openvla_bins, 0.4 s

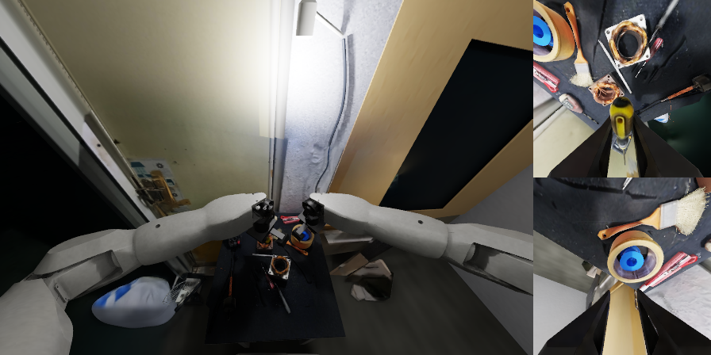R 201 231 715, 15 66 74, -66 -49 57, 40. L -18 245 635, -1 75 66, -56 55 -63, 27. Base. Camera 751, 0 -76 -65

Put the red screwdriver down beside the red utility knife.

117 196 52 120 32 44 93 143 76 192 126 81 89 0 128 128 127
